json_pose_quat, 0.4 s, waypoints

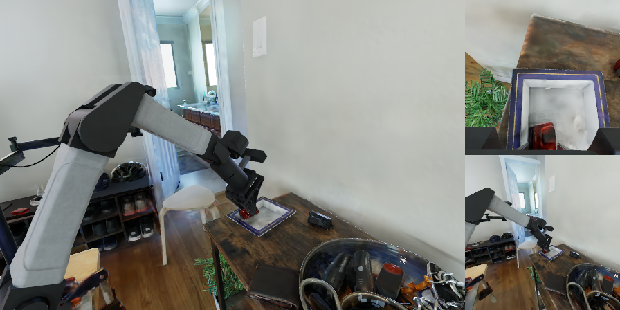R 476 164 36, 58 7 -81, 21 -98 7, 33. Camera 194 -357 410, 41 86 -31, 89 -45 -8
{"arm": {"position": [0.476, 0.164, 0.036], "rotation": [0.002, 0.944, 0.112, 0.309], "gripper": 0.033}}

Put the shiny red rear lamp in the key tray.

{"arm": {"position": [0.478, 0.164, 0.038], "rotation": [0.001, 0.943, 0.110, 0.315], "gripper": 0.000}}
